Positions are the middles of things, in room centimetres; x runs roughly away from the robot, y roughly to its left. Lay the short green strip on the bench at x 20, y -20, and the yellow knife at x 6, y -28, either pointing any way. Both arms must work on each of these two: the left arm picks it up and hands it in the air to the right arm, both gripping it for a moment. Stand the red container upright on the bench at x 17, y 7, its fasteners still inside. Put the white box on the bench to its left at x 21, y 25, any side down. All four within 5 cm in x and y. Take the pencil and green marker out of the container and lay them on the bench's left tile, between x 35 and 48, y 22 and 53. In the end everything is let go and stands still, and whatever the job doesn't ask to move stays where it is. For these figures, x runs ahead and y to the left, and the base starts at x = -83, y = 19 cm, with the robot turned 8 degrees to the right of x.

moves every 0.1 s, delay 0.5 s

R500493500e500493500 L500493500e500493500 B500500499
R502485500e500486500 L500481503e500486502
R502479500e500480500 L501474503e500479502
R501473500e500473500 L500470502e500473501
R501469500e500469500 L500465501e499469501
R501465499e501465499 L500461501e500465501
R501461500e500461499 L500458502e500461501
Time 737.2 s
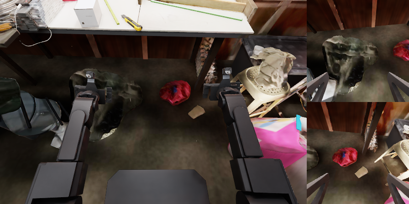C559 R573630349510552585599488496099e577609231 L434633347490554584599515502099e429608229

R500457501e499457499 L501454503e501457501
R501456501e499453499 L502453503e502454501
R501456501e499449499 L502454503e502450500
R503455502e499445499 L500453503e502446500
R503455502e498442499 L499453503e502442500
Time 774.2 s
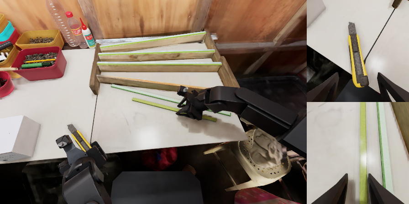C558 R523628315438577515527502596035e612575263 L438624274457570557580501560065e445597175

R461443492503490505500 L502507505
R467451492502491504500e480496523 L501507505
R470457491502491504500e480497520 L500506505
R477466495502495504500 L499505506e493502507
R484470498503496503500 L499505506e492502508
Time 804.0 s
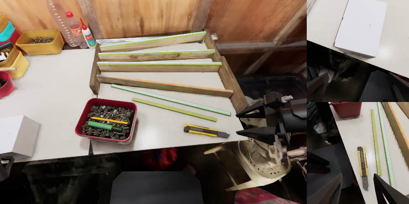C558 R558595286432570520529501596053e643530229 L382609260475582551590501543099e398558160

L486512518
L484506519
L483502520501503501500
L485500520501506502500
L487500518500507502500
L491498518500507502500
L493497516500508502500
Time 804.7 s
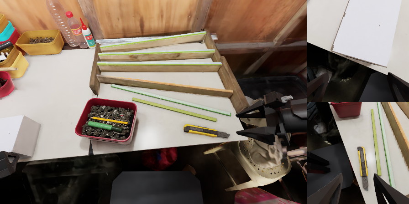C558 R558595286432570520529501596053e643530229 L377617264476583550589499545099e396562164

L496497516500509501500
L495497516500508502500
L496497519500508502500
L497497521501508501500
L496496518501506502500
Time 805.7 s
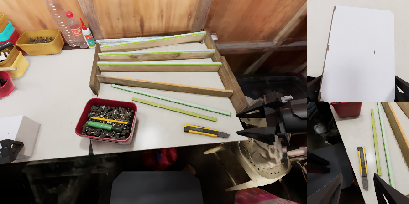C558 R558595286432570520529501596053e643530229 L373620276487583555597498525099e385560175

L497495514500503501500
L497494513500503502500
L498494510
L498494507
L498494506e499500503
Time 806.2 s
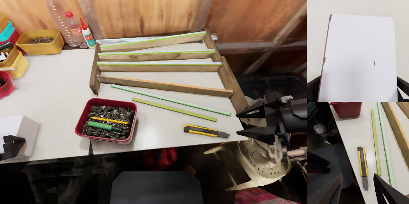C558 R558595286432570520529501596053e643530229 L373621280489583555597499522099e383560178

L498494506e499500503
L498494506
L498494505
L498495504
L499496503
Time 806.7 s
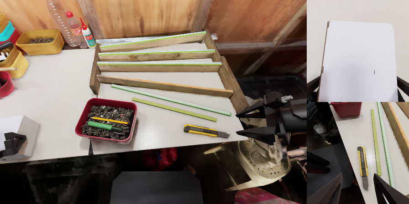C558 R558595286432570520529501596053e643530229 L373621282490583555598498520099e382560180

L498496502
L499497502
L499497501
L500498501
hold
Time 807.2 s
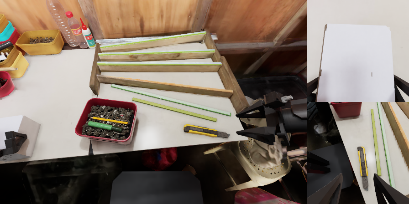C558 R558595286432570520529501596053e643530229 L373620283490583556598498520099e382561181

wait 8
L500498500500500500477
L500498500500500500477
L500498500500500500488
L500498500500500500493
L500498500500500500493
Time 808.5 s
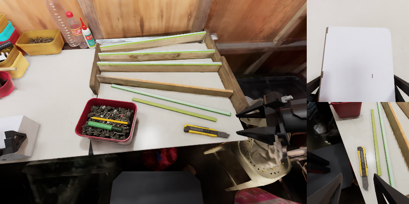C558 R558595286432570520529501596053e643530229 L372620283490582556598499519099e382561181

L500498500500500500493
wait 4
L507488502
L514477504500501500490
L538478511502509500490
L557481517504517500490
L567490517502520499490
L566493518502519499490
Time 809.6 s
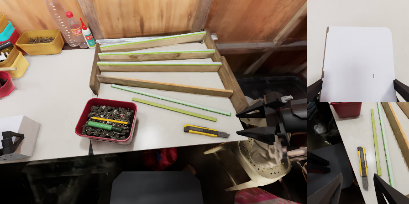C558 R558595286432570520529501596053e643530229 L372620283489583555598499520085e382561181

L556493518503516500490e499513519
L549493515503514499490e501514517
L536499510502508498490
L528506507502505499490
L521511504502503498490
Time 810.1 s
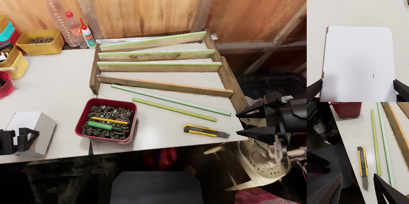C558 R558595286432570520529501596053e643530229 L391616287499584554600499503084e380561185

L518513503502501497490
L510511501
L507505501
L503500502
L504499502
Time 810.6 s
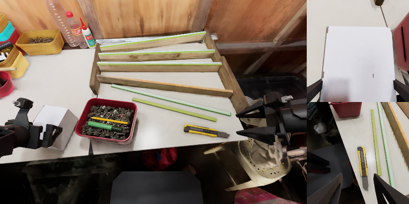C558 R558595286432570520529501596053e643530229 L407617292507584555599501485084e380566192

L504499502
L503500501
L502500500
hold
hold
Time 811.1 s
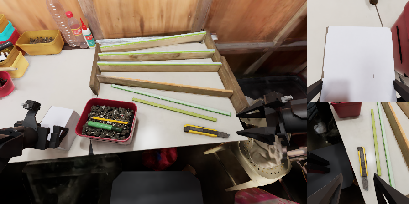C558 R558595286432570520529501596053e643530229 L410620292508583555599500484084e381568193

L501499500500500500517
L500499500500500500517
L500499500500500500512
hold
L501500498
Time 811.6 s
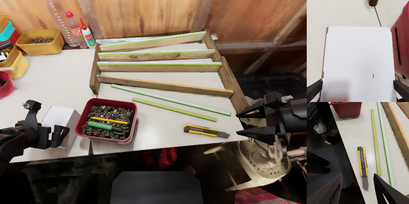C558 R558595286432570520529501596053e643530229 L410620293509582556599499485084e382569192

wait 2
L500487496
L499473494
L501459495501502500500
L505456492500505501500
L510469496500514503500
L518483500500522502500
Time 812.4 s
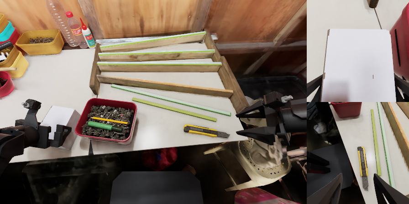C558 R558595286432570520529501596053e643530229 L410619293508582556599500485099e381569193

L519497499498524502500
L517501500497524503500
L515502502496523503500
L513498507498523503500
L514497507499523502500
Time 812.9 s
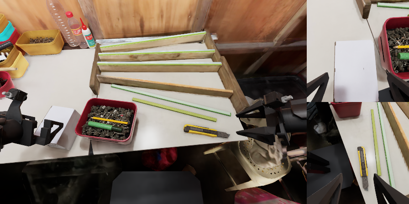C558 R558595286432570520529501596053e643530229 L413604292515581556597500475099e378563193

L513499506498523503500
L513500505498523503500
L512500506499523503500
L512502504498522503500
L511503505498521503500
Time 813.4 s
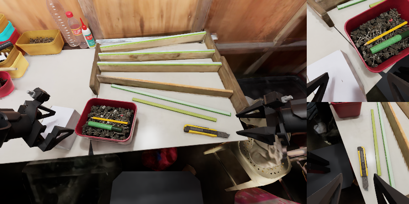C558 R558595286432570520529501596053e643530229 L426604292536583543576501434099e370554205

L514503505498522501500
L516503505498522501500
L519503505498521500500
L519503504498521500500
L515503505498518500500
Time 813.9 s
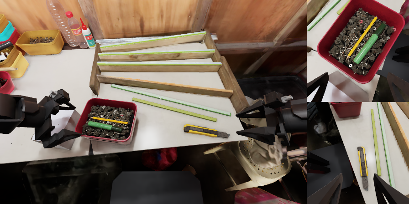C558 R558595286432570520529501596053e643530230 L436604293548585522538502408099e368553222

L514502505498516500500
L510502503499512500500
L508501503499508500500
L503501501498504500500
L501499502
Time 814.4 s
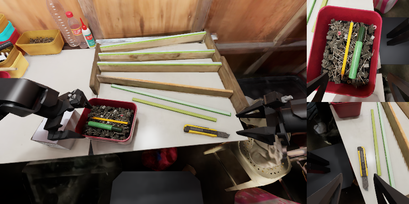C558 R558595286432570520529501596053e643530230 L445606293550587499497501400099e372559238

L499499501
hold
hold
hold
L499498501
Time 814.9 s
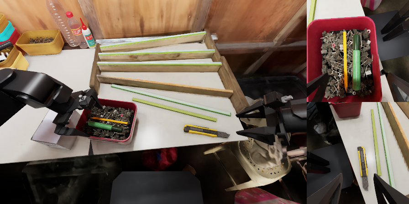C558 R558595286432570520529501596053e643530230 L449607293548587490479500402099e375561247

L499498501
hold
hold
hold
L500499500500500500460
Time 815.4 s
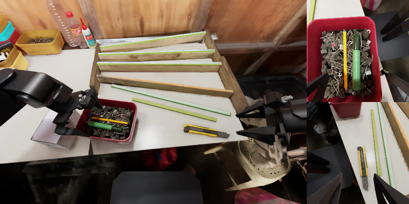C558 R558595286432570520529501596053e643530230 L449607293549587489479499402099e375561248

L499499500500500500460
L499499500500500500460
L500499500500500500468
L500499500500500500484
hold
hold
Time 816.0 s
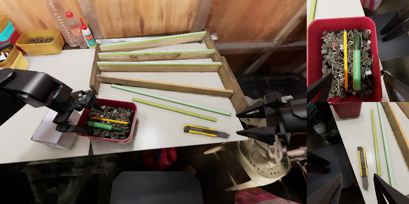C558 R558595286432570520529501596053e643530230 L449607293549587489479499402075e375561248

hold
hold
L505506500500499500500
L510513499500498500500
L510512497
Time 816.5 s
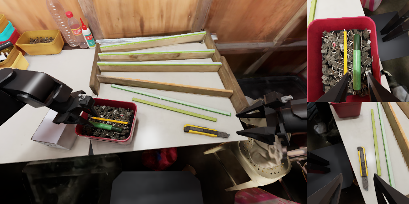C558 R558595286432570520529501596053e643530230 L449607293549587489479499402032e376561248

L510512493
L507513495499499501500
L507510495
L507510495
L504511496
L506511495e502503498
L505508495e500500499
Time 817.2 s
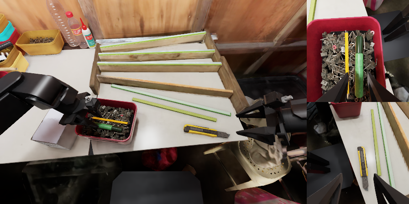C558 R558595286432570520529501596053e643530230 L452610294548587491480500402032e378565248

L502507494
L502507496
L503509496
L506509495
L505507494
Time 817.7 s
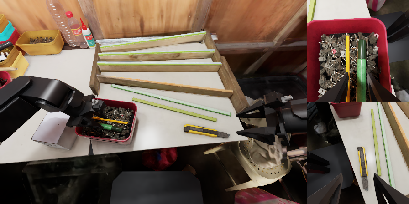C558 R558595286432570520529501596053e643530230 L454614294549587491481500402032e380568248

L502504495
L501504496
L501504496
L501504496
L501503496
